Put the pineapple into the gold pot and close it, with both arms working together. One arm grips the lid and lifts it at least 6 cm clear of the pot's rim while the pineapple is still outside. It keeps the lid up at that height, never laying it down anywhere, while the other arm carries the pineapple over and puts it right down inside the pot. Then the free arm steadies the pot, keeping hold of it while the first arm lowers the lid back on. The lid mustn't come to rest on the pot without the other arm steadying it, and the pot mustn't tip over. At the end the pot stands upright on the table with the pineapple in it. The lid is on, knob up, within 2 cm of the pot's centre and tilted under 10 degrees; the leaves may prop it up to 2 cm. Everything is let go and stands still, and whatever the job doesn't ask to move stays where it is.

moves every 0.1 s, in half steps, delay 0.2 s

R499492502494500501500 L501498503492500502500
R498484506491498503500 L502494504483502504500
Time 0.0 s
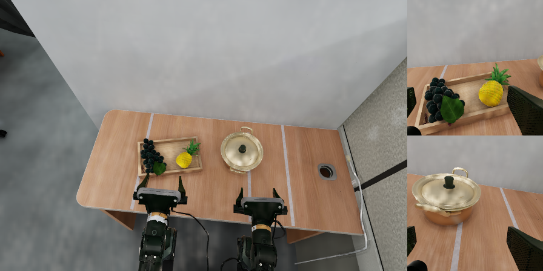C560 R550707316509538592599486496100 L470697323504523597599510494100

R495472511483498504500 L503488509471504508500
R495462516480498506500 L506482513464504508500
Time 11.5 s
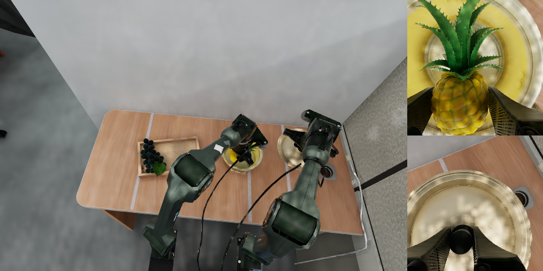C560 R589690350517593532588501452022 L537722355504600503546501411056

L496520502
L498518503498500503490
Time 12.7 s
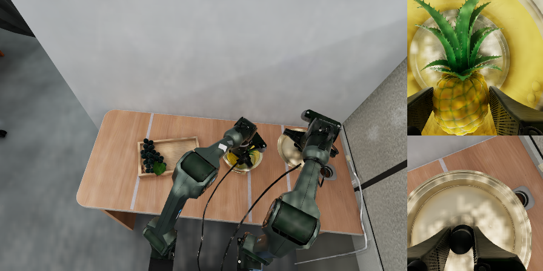C560 R589690350517593532588501452022 L536729354500600498547499412062

hold
hold
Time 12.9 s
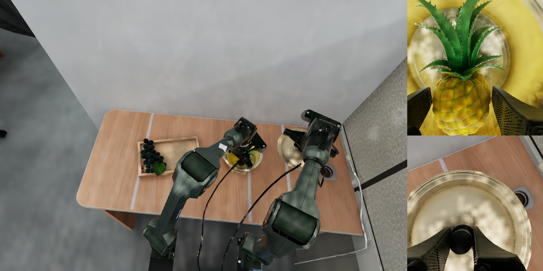C560 R589690350517593532588501452022 L536729354499600498547499412065

hold
hold
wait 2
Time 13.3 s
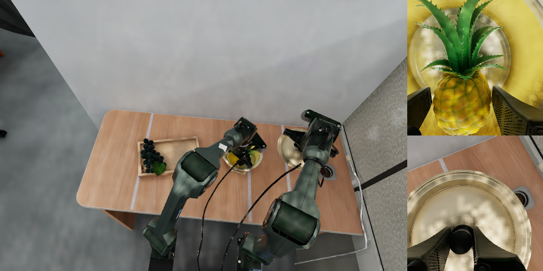C560 R589690350517593532588501452022 L536729354499600498546499411065

L502472501506498494500
L502444501512498489500
L502410501518500483500
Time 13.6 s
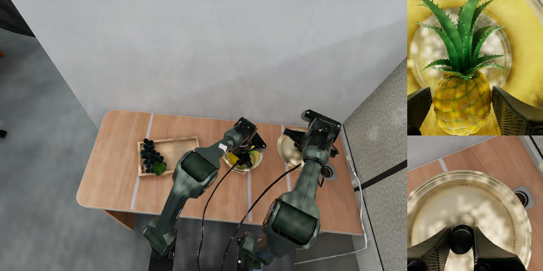C560 R589690350517593532588501452022 L536729355499600499547499412065

L503390499525502480500
L499400490531510485500
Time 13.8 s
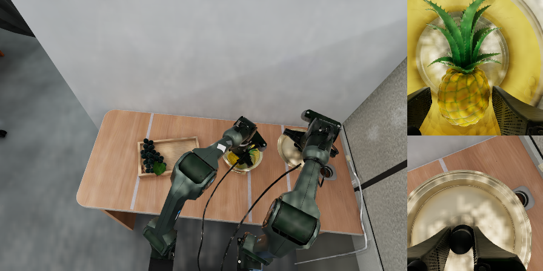C560 R589690350517593532588501452022 L536724355502600502547501412065

L497418479536518492500
L499444468538524501469
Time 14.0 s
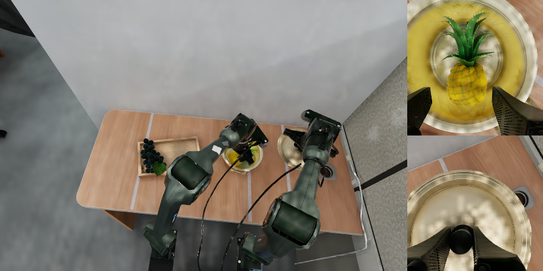C560 R589690350517593532588501452022 L536715355507599509547505412065

L498460466538526503469
L498470466539528506482
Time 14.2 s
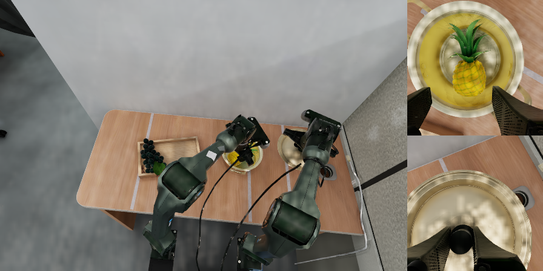C560 R589690350517593532588501452022 L536709353509598518542513410059

L497472465539528506500
L498476466540528505500
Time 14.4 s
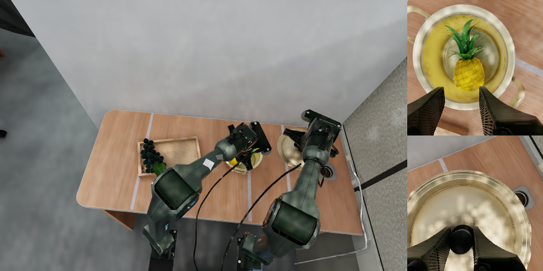C560 R589690350517593532588501452022 L536705350509596527535523409036

L498480466540528505500
L498488466540528505500
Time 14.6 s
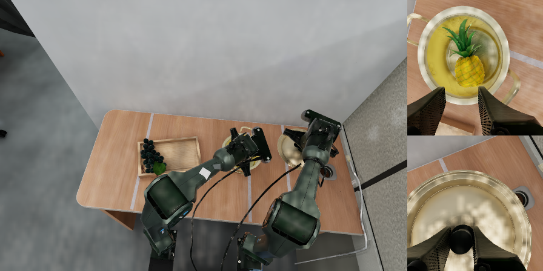C560 R589690350517593532588501452022 L535703346510592539524536410035

L500494464542528506500
L500502464540528505500
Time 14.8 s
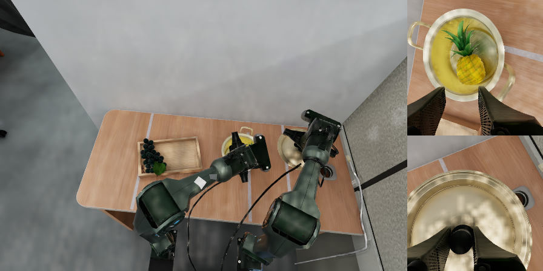C560 R589690350517593532588501452022 L535702343511588546518543412035

L500508464540528505500
L501514465539530506500
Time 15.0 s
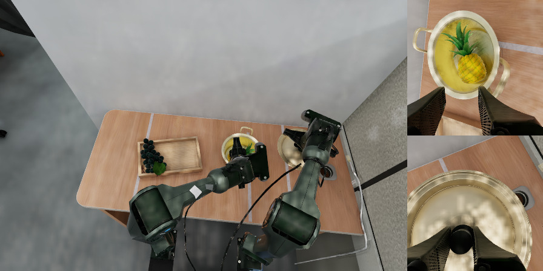C560 R589690350517593532588501452022 L534702340513583554510554416035

L501516465536528504500
L502510475525520502500
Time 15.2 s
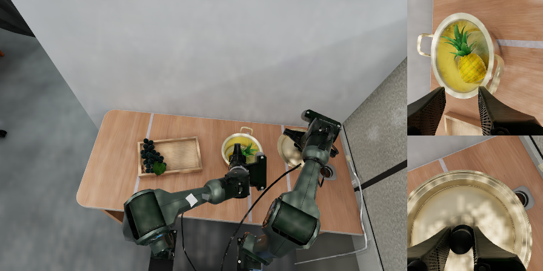C560 R589690350517593532588501452022 L534703337515577562502563422035

L503508478522516500500
L503508481519514500500
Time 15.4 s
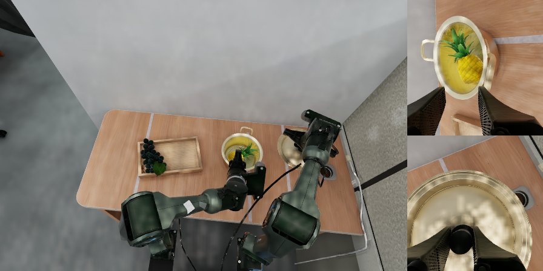C560 R589690350517593532588501452022 L534704335519571568495570429035

L500510481518514502500
L499510483516512501500
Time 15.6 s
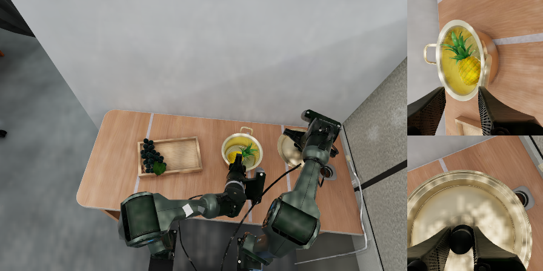C560 R589690350517593532588501452022 L534705333522567571491574433035

L496508488512508500500
L495506490511508502500
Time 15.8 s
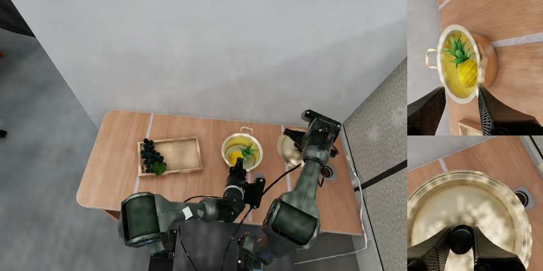C560 R589690350517593532588501452022 L535706331525564573488577437035

L492506490512508503500
L490506489514508504500
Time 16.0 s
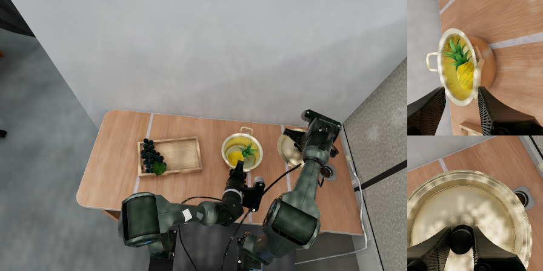C560 R589690350517593532588501452022 L535707330527562574486579440035

L492504495511504502500
L492500497506500502500
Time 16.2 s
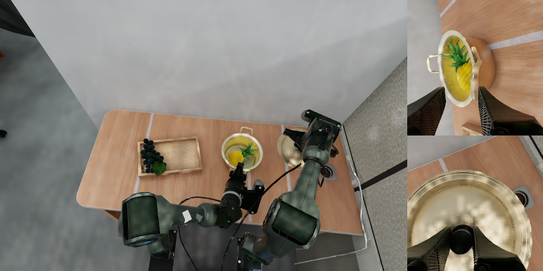C560 R589690350517593532588501452022 L535707329529560575484580442035

L493500500
L492500502
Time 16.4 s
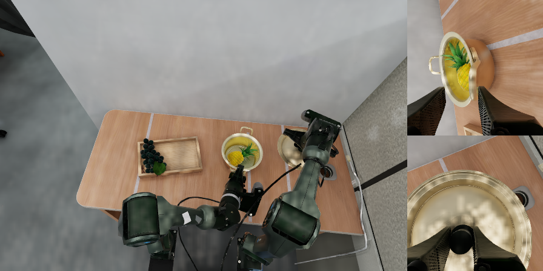C560 R589690350517593532588501452022 L535707329530558576483581445035

L492502502
L492502502
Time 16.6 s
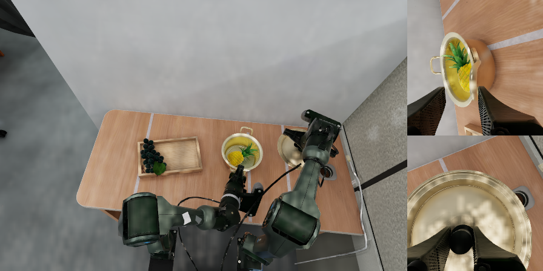C560 R589690350517593532588501452022 L535707328530558576483582445035

L492502502
L494502501
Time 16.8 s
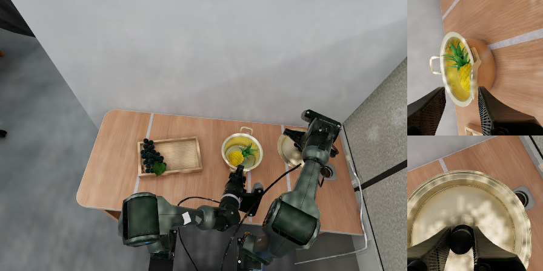C560 R589690350517593532588501452022 L535707329530557576483582445035

hold
hold
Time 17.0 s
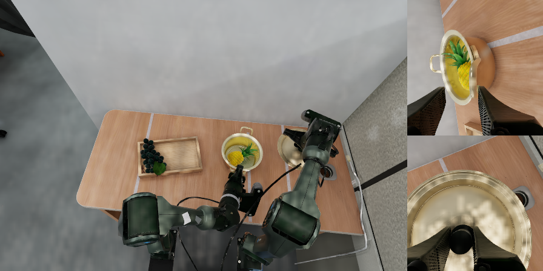C560 R589690350517593532588501452022 L534707329529557577483582445035

hold
hold
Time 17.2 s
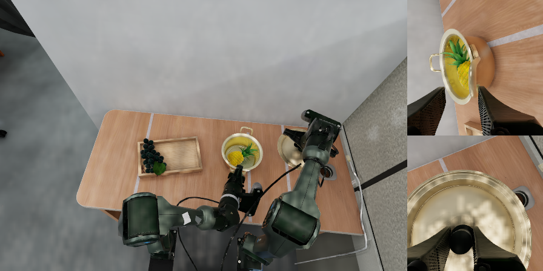C560 R589690350517593532588501452022 L534708329529557577483582445035

R483500504500498500490 L505510510501500498493
R466498509500494500490 L509522520501500498493
R439500513500490500490 L510532528
R417500518501486503490 L514540530
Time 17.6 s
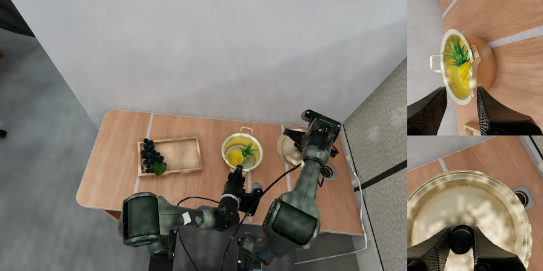C560 R589690350517593532588500452022 L534708329529556577483582446031

R408498517501486503490 L514540526
R413496513502486501490 L512536522
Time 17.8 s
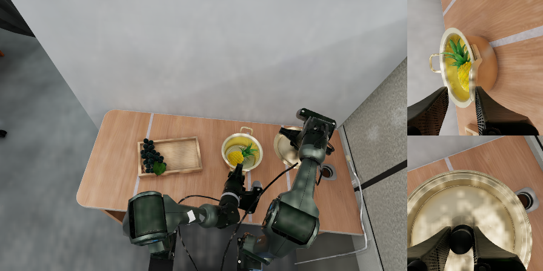C560 R585690351516593533589500455022 L535710332529556578484583447029

R429496506500490500490 L511528517
R440498504500492500490 L506520509
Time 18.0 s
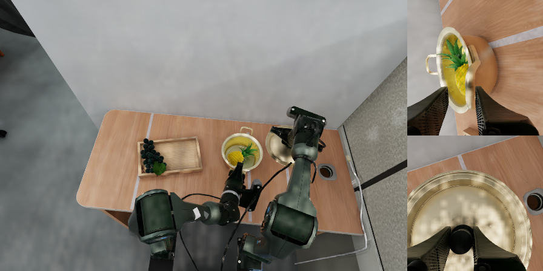C560 R577690354514593534591501459022 L536713334529556578483583447029

R451498502500494500490 L505512503
R457498501500494500490 L502508501
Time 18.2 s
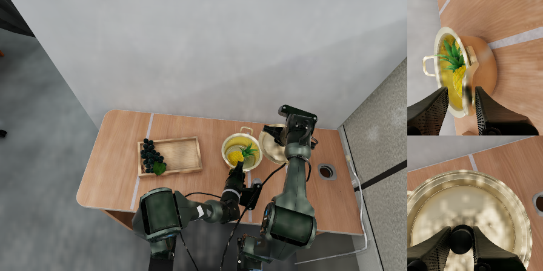C560 R572690355513593534593501462022 L536714335529556578483583447029

R463498498 L502508501
R469498496500496500490 L502508501
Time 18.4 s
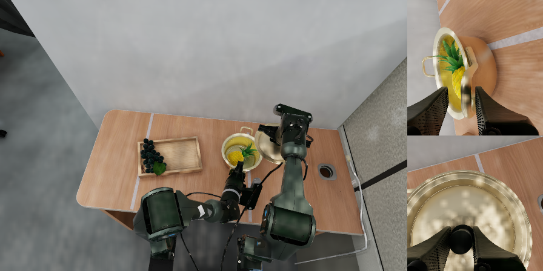C560 R568690356513593534593500464022 L537715336529556578483583447029

R473498494 L503508499
R476498494499496502490 L503506499
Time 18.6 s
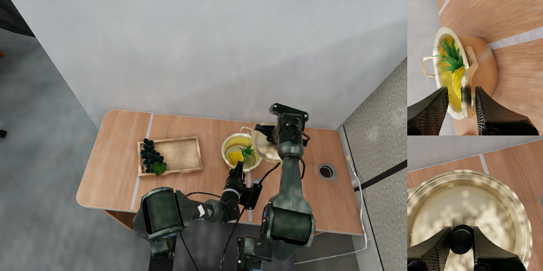C560 R566690356513593535594500465022 L536715336529556578483583447029

R476498494
R476498494
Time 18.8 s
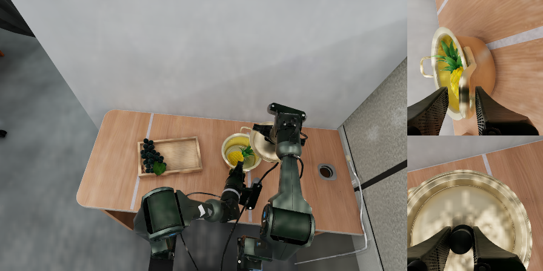C560 R564690357512593535594500466022 L537716336529557577483582446029

R477498495500498500490
R483498494 L502498501500500500477
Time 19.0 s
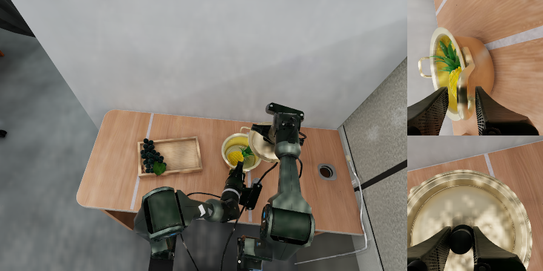C560 R563690357512593535594500467022 L537716336529557577483582446029

R490498493 L502498501500500500477
R493498493 L502498501500500500489
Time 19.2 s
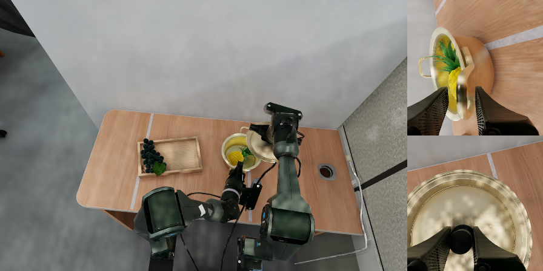C560 R562690357512593535595500468022 L537716336529557577483582446023

R493498493 L502498501500500500495
R493498493
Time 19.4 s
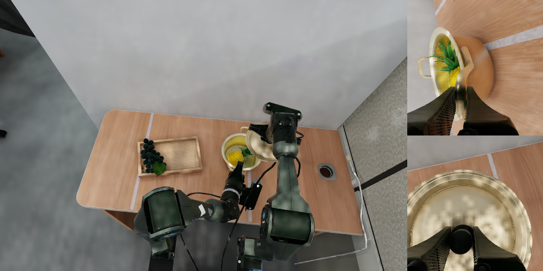C560 R561690357512593535595500468022 L537716336529557577483582445011

R494498494
R496500495
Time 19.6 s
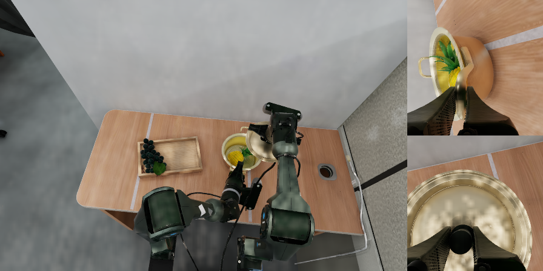C560 R561690357512593535595500468022 L537716336529557577483582445011

R498500496
hold
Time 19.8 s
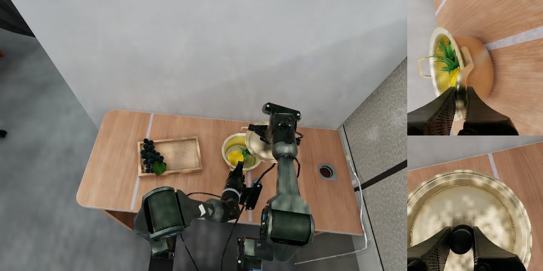C560 R561690357512593535595500468022 L537716336529557577482582445011

hold
hold
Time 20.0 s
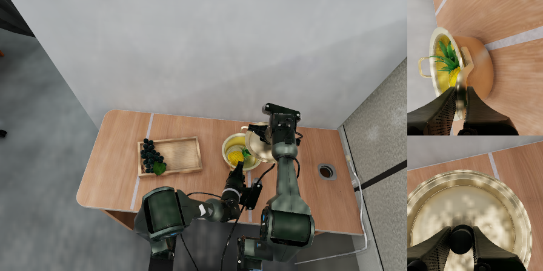C560 R561690356512593535595500468022 L537716336529557577482582445011

hold
R484516506
R471534512
R455550521
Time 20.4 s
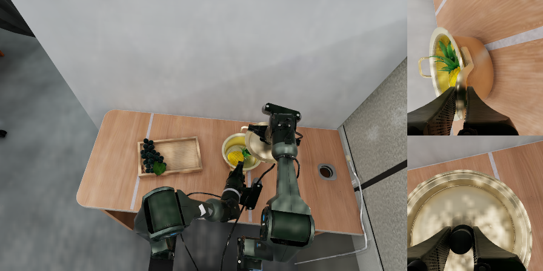C560 R560690356512593535595500468022 L537716336529557577482582445011

R448558533
R459550530
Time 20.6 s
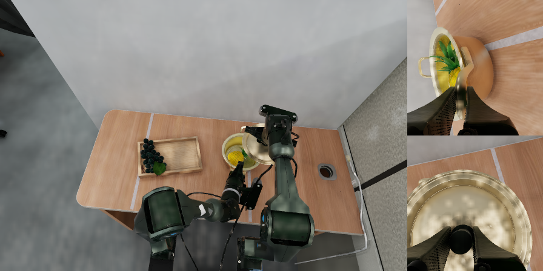C560 R557693356512593534595500468022 L537716336529557577482582445011

R458554532
R456556531
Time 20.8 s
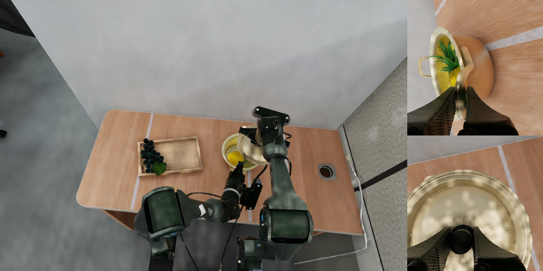C560 R553697357512593534595500468022 L537716336529557577482582445011

R463550528
R467550521
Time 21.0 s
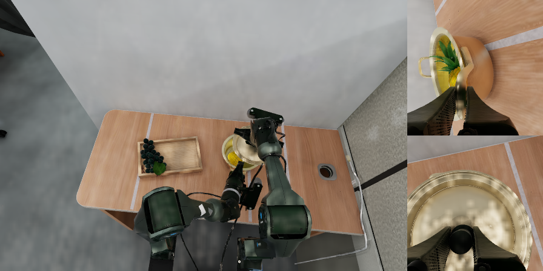C560 R550700359512593534595499468022 L537716336529557577482582445011

R473548516
R477544514
